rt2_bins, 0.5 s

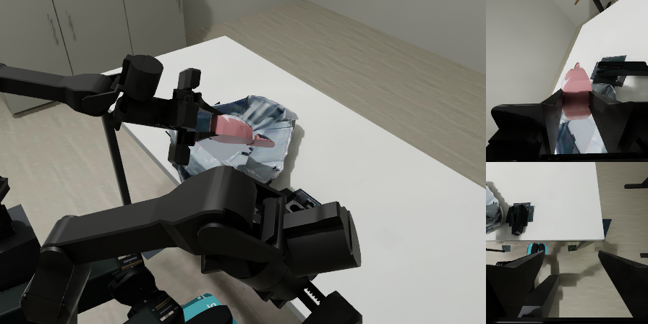R 322 -462 239, 53 2 -85, 1 -100 -2, 86. L 455 -55 226, 87 -32 -37, -48 -43 -76, 30. Camera 58 -688 742, 45 62 -64, 81 -59 0

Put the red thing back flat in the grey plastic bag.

0 128 128 128 128 128 128 0 135 147 133 116 133 149 255
